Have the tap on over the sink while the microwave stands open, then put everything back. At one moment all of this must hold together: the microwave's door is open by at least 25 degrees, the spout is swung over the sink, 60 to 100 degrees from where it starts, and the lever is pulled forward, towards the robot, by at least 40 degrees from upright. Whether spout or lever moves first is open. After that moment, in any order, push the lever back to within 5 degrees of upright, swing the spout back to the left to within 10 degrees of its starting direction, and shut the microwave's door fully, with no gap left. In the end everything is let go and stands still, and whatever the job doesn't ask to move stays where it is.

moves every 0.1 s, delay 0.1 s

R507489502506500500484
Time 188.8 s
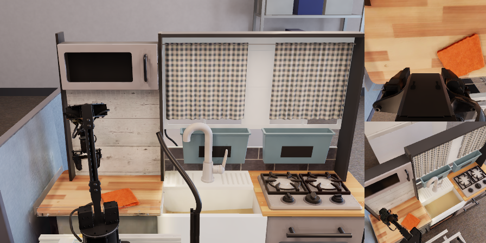C520 R422643521508597479400509502049

R512479501511500500484
R518467503517500500490
R522464505519501500500
R522463504519501500500
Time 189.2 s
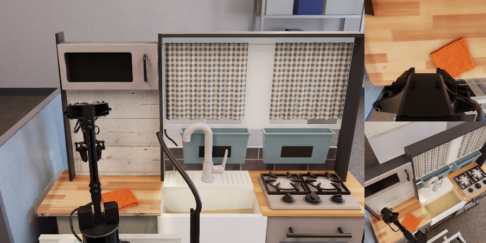C520 R427631523508600499400508505033

R522464503519500500500
R523464504519500499500
R523464503519501499500
R522465503520501499500
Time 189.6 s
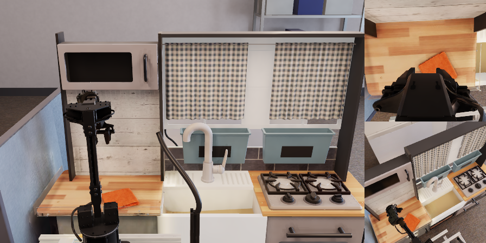C520 R436617525509596525401507508033

R522465502519501499500
R523464502519500499500
R523465502519500499500
R522466502519501499500
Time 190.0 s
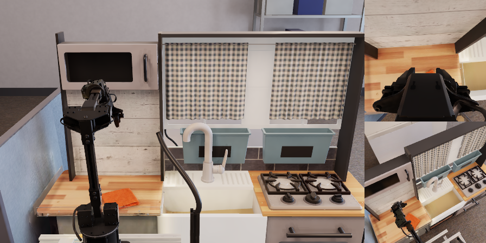C520 R445602527511585551401506510033

R521465501519501500500
R521465501519501500500
R521465501519502500500
R520465501519502500500
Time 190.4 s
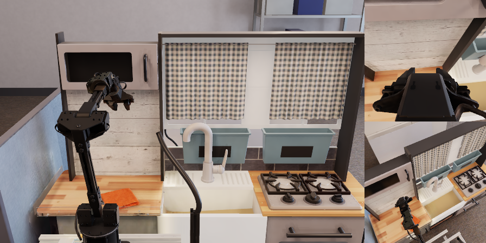C520 R454588528513569571401506512033

R520465501520502500500
R521465502520502499500
R521465501519502499500
R520465503519502499500
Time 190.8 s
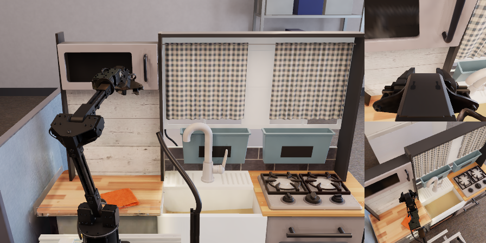C520 R462575530514547587401503515033

R521465505519503499500
R516475512515502500500
R513488517509502500500
R509497518505501500500
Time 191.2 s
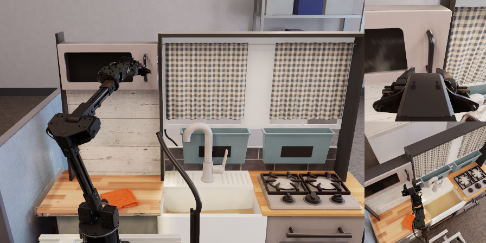C520 R468562533518525595402501518033

R506502514
R504503512
R502504512
R501506512
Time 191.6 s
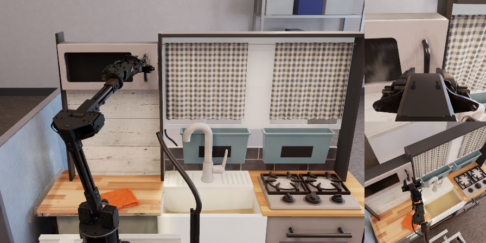C520 R470562537518523595402502518033

R501506511
R500505510
R500505510
R500504510
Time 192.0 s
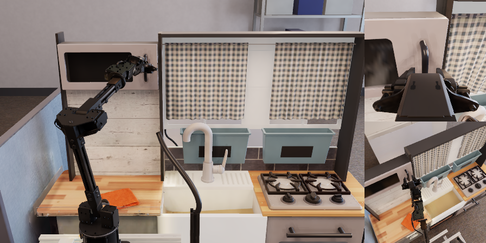C520 R471563540519524595402501519033

R500504507
R499504505
R499503503
R499503502
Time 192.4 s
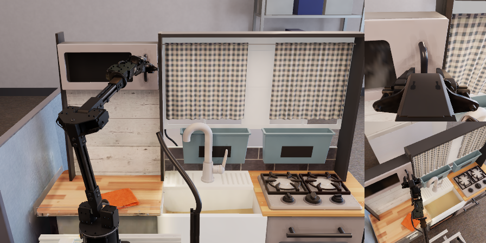C520 R471563541519524595402501519033

R499503503
R499504503
R499504503
R499504503
R499503503
R499503503
R499504503
R499504503
R499503503
R499503503500499501468
R499503503500499501468
R498504503500499501482
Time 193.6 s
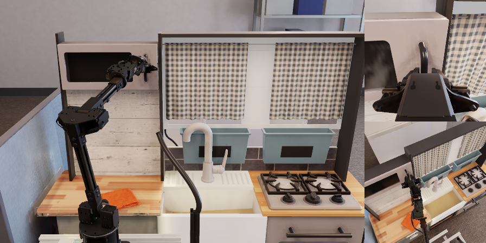C520 R471563541518523596402500518010

R498503503500499500491
R499503503500500500491
R498504503499499500491
R497503491500501500491
R495503480500502500491
R492500470500503500491
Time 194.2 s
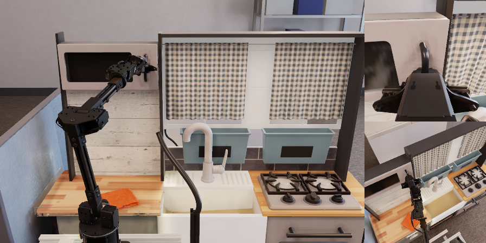C520 R471563539519523595402500520010

R490499464500504500491
R487499463500504500491
R486498462501503500491
R489498476
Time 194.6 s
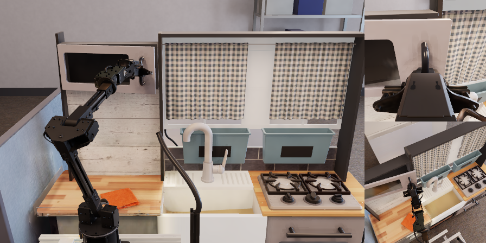C520 R468563526526522594404500527010

R487498477501501500491
R486500473500503500491
R487499478
R487498482501500500491
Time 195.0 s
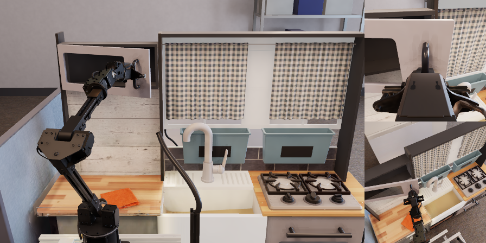C520 R464563517530522593405500531010

R489500482
R488500482500500500491
R489499485
R491499490
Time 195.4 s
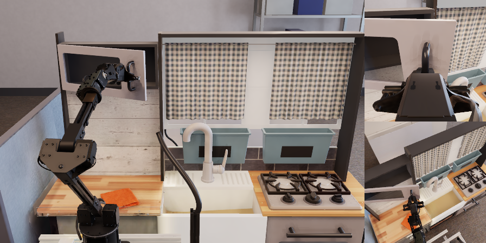C520 R461563511533522592406500534010

R492499492500500500491
R493500492
R492501492
R492501492
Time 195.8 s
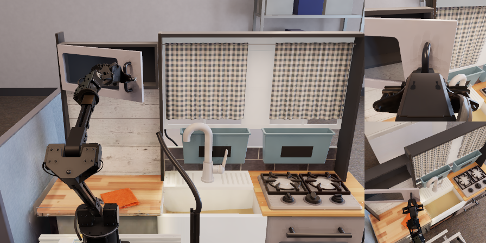C520 R460563509534523591406500535010

R492501492500499500491
R492500493
R494500496
R495500498
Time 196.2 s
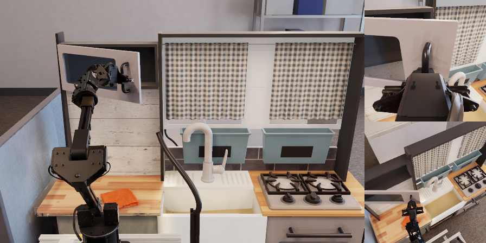C520 R458563507535523591407500536010

R496501498
R496501499
R496500499
R496501499
R496501499
R496500498
R497501498
R496501499
R497500499
R496500499
R497501499
R497501499500499500539
R497500498500499500539
R492506488498500502530
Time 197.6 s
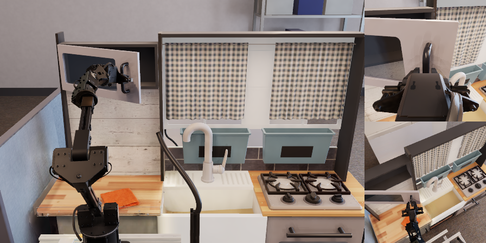C520 R458562507535522591406500535038

R489512478496502503511
R491522487495502505500
R496534501493502507500
R502541506491505507500
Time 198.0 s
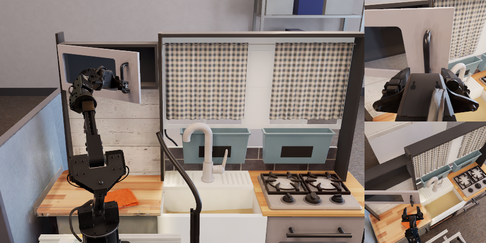C520 R455569502537529588408495540048

R508540504492505508500
R512539503493504508500
R515538502493505508500
R510525501495504505500
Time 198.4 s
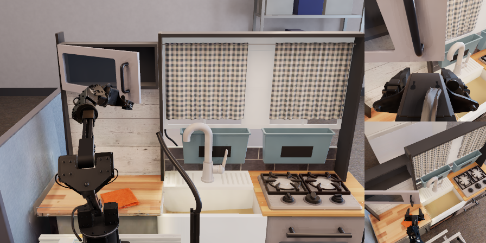C520 R459584503539542582412489547048

R514521503497504505500
R519526508497503508500
R527531507496507509500
R520522504496506505500
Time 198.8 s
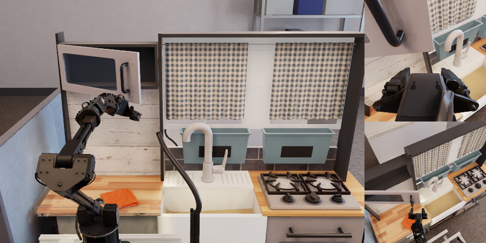C520 R466591505538547580416482551048

R520520507496505506500
R523522512497504508500
R531527512496506509500
R521519507497505507500
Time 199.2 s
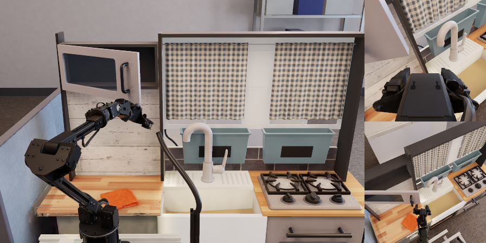C520 R474598509537553576420477555048

R522515510497505507500
R525513517498504509500
R531516520496505510500
R520509513498504506500
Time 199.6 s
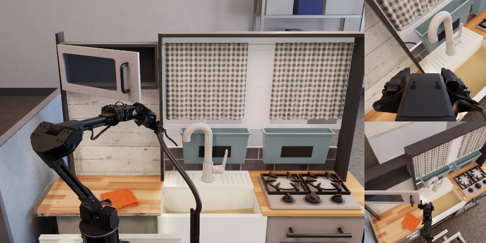C520 R483604514535560572426471560048

R518509515498504507500
R521508522498503509500
R526511526496504511500
R516510516496502507500
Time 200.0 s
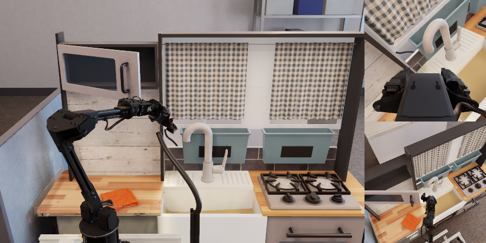C520 R492604522533564570431466564048

R514511517497502507500
R517511524498503509500
R522512529497504511500
R513512518497502508500
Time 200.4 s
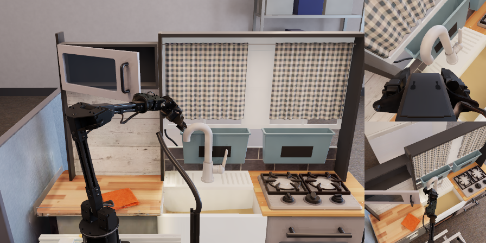C520 R499606531530568567438461568048

R511516518498501506500
R513519524498502506500
R515522526497502507500
R510528525497500505500
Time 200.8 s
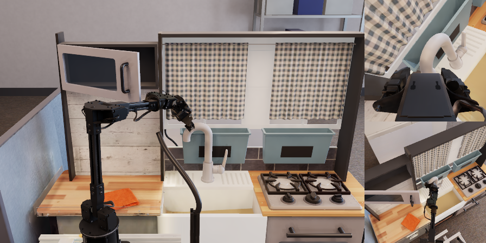C520 R505610539528570565442458570048

R508531525498500503500
R503523516
R504514498498497497500
R507507485497495491500
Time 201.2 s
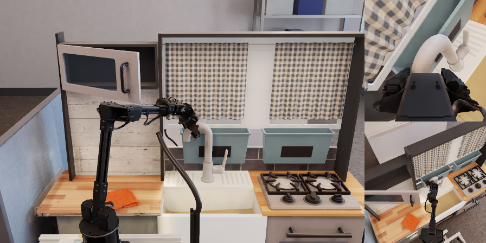C520 R509618544526573563441460570048

R509504483495495488500
R509501482493495486500
R511500484492494485500
R512500484491494486500
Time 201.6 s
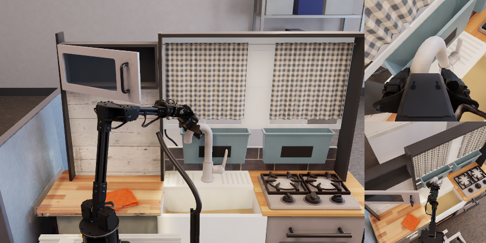C520 R511619539534572560428478566048

R513500485491495486500
R512499487491495486500
R512500490490494486500
R513500491489494487500
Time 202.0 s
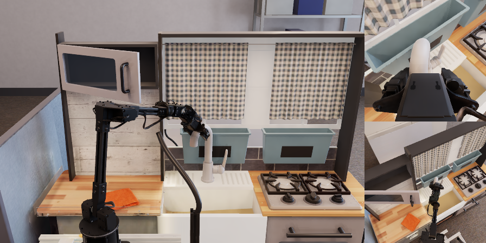C520 R517618534544572553421503561048

R514499492489494487500
R514501492488494488500
R513501494488494489500
R515501496488495490500
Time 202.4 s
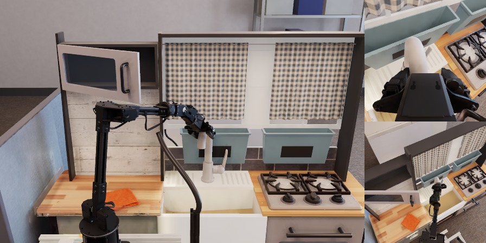C520 R522617531553570547419527551048

R513504497490496493500
R510504498492497496500
R500499497496499500500
R491493497500501502500
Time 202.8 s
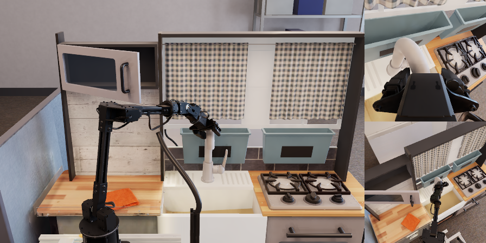C520 R525617530557571543419538545048

R484486496502502503500
R478481498503501504500
R485487499502500502500
R491496502
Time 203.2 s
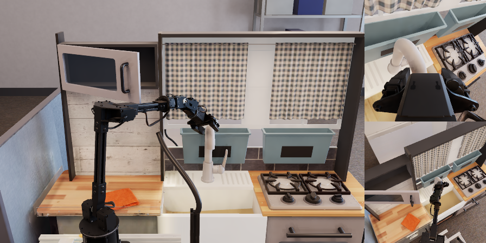C520 R522610528557570543420536548048

R495502501
R495502501
R495502502
R495502501
R495501501
R495501501
R495502501
R495502501
R495501501
R495502501
R496502501
R498497515500499503500
R501493529500499504500
R501496527500498503500
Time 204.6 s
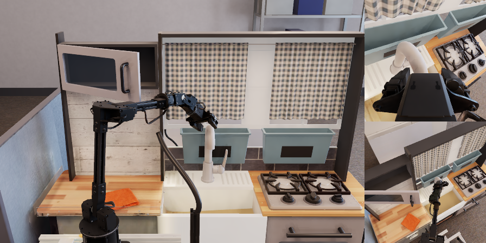C520 R523606532557570543420534549048

R506504526500496505500
R514503528500495508500
R518501529501495507500
R525509518503493508500
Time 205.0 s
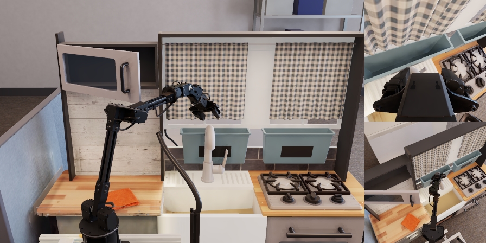C520 R526603544549572549415528544048

R533515506504492510500
R532516498503495509500
R530522493504494508500
R526527492505491509500
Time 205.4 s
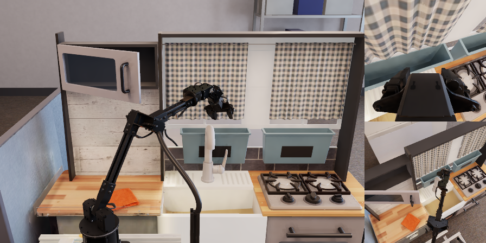C520 R538607546535572560408516535048

R523526491503493509500
R518532490502493509500
R511538493503490509500
R507538494503491509500
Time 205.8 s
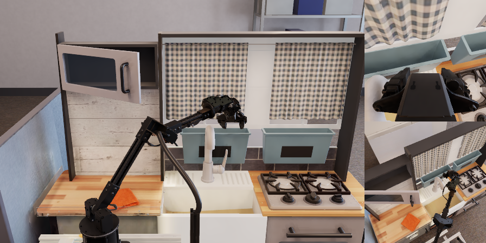C520 R545616543520571568403506523048

R500539496502492509500
R491541499501491509500
R488541500501491509500
R486536504500493507500
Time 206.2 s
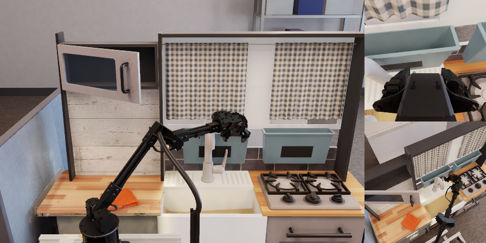C520 R544629542505569572401497510048

R487528506500496506500
R488521507500497504500
R489519507500497504500
R492514505500498503500
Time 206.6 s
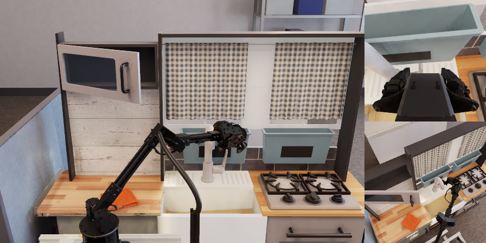C520 R541636542498570572401492506048

R494512507
R495511509
R494512510
R495512510
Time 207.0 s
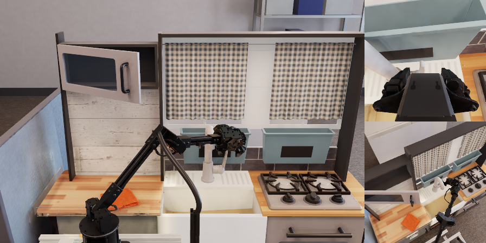C520 R540640543496570571401490505048

R496510510
R496509510
R495509508
R495507506
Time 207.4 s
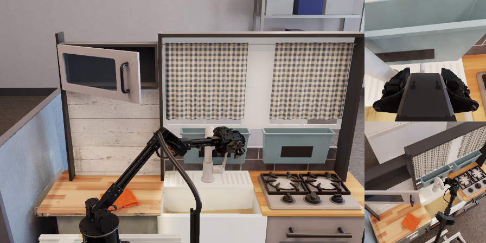C520 R540642545496570571401490505048

R497505504
R497505503
R497505503
R497504503
R497505503
R497505503
R497504503
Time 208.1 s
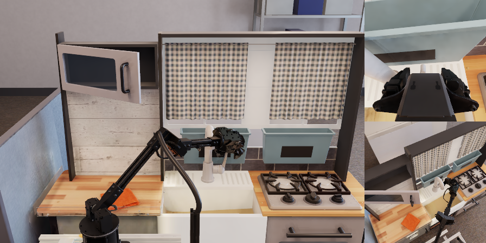C520 R540642546496570571401490505048

R497503503
R498502502
hold
hold
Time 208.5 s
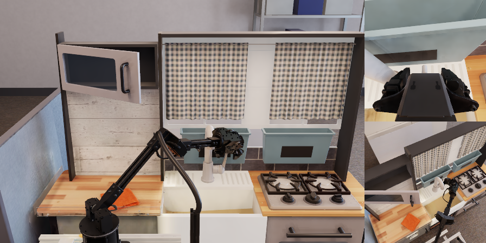C520 R539643546495570571401489504048

hold
hold
R500500500500500500460
R500500500500500500460
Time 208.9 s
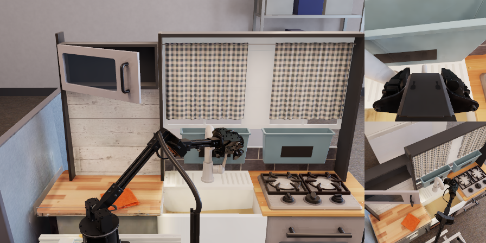C520 R539643546496570571401489504035

R500500500500500500466
R500500500500500500485
R501500499500500500491
R501501499500500500491
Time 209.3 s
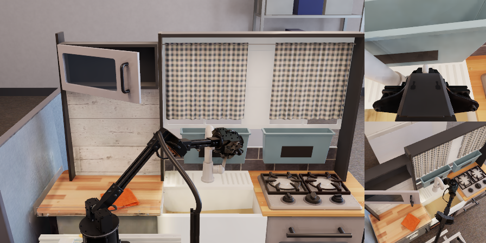C520 R539643547495570571401489504010

R501501499500500500491
R501501496506500500491
R501501493512500500491
R502499491516502499491
R502499491517502499491
R503499490516501499491
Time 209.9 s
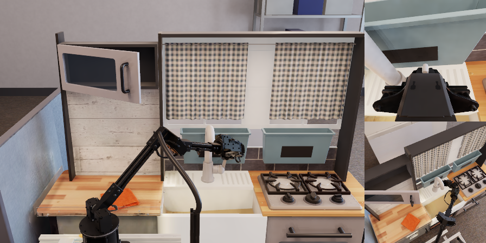C520 R539643544494553585401488501010

R503500490516501499491
R501501491517501499491
R501502490517501500491
R500503490517500500491
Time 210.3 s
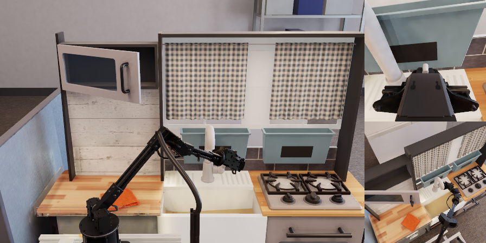C520 R539644542496531595401489500010

R502504489517500500491
R501504490517500500491
R501505491516500500491
R501503494510500500491
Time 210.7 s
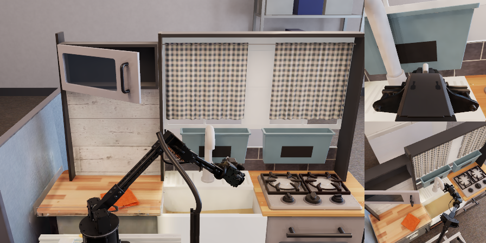C520 R539646539496508600401489497010

R501503494510500500491
R500503494513500500491
R500504494510500500491
R501503494510500500491
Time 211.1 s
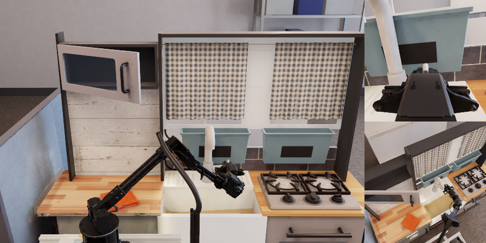C520 R539647537496494600401490496010

R500504495511500500491
R500502496507500500491
R500501497
R500500498
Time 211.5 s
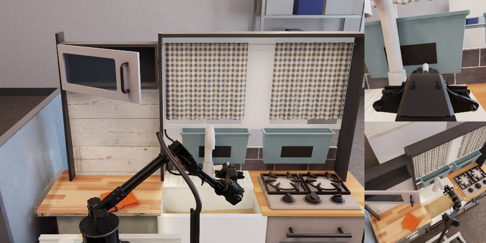C520 R539648537496485599401490495010

R500500498
R501499498
R501499498
R500500498
R500500498
R500499498
R500500498
R501499497
R501499498
R500500498
R500498500495500500491
R501495502489500500491
R500493505485500499491
R502490506483500498491
R502491506483500498491
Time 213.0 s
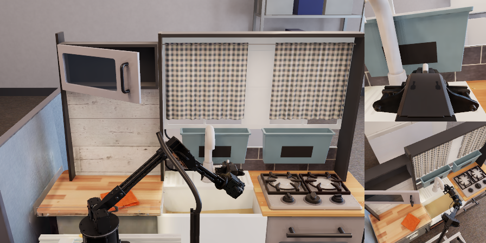C520 R539646538495502600401489495010

R501491506483501498491
R501493506483501499491
R501495507483500499491
R501494507483500499491
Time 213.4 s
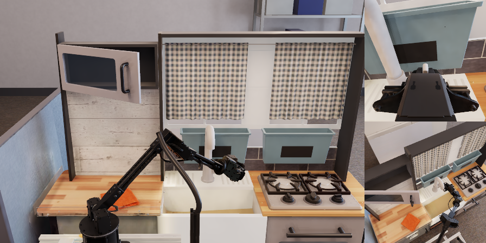C520 R539644541495527596401487499010

R500495507483500499491
R500496507483500498491
R501497507485500498491
R501497505490499498491
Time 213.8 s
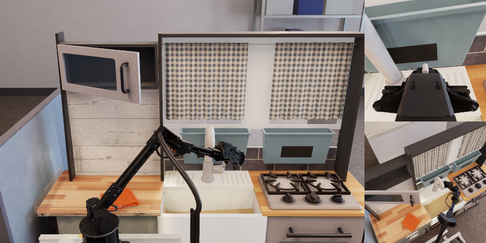C520 R539643544495550587401487502010

R500498504490499499491
R500499504488499499491
R500499503492499499491
R500500503493499499491
